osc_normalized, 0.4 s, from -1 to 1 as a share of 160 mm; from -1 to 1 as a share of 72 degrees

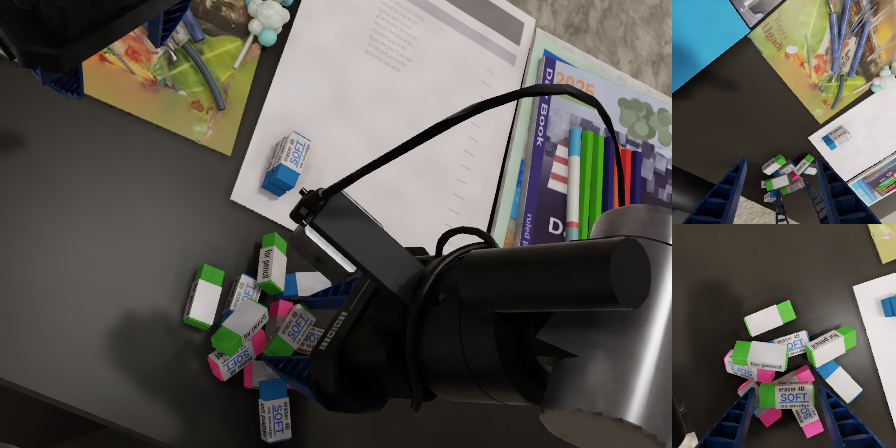R 291 -14 35, 8 25 -97, 95 -30 0, 52. L 364 191 134, 11 -32 -94, 82 -50 27, 53. Camera 34 275 708, 43 -36 -83, 25 -83 49

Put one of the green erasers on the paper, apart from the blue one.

[0.004, 0.001, 0.004, 0.001, -0.001, -0.001, 0.31, 0.000, 0.000, 0.000, 0.000, 0.000, 0.000, -0.06]
